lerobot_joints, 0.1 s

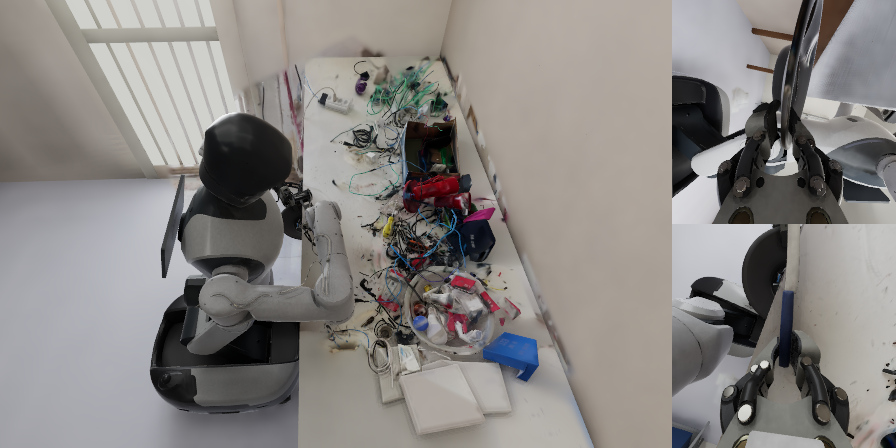R joints 14 -84 -9 -105 1 -14 50, 216 175 45, -20 50 -84, 92 39 1, 15. L joints 143 -41 -108 -83 -56 -41 -74, 136 375 -103, 52 -82 -23, 23 -13 96, 9. Camera 270 -693 1184, 3 61 -80, 100 -4 0
{"right_j1.pos": 14.4, "right_j2.pos": -83.5, "right_j3.pos": -9.1, "right_j4.pos": -104.5, "right_j5.pos": 1.1, "right_j6.pos": -14.1, "right_j7.pos": 49.9, "right_grip.pos": 12, "left_j1.pos": 142.5, "left_j2.pos": -41.5, "left_j3.pos": -107.6, "left_j4.pos": -82.8, "left_j5.pos": -55.9, "left_j6.pos": -40.7, "left_j7.pos": -74.5, "left_grip.pos": 7}

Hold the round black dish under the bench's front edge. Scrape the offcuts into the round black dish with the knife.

{"right_j1.pos": 13.9, "right_j2.pos": -78.1, "right_j3.pos": -8.8, "right_j4.pos": -103.3, "right_j5.pos": 0.8, "right_j6.pos": -19.8, "right_j7.pos": 48.4, "right_grip.pos": 0, "left_j1.pos": 142.5, "left_j2.pos": -41.5, "left_j3.pos": -107.6, "left_j4.pos": -82.8, "left_j5.pos": -55.9, "left_j6.pos": -40.7, "left_j7.pos": -74.5, "left_grip.pos": 0}
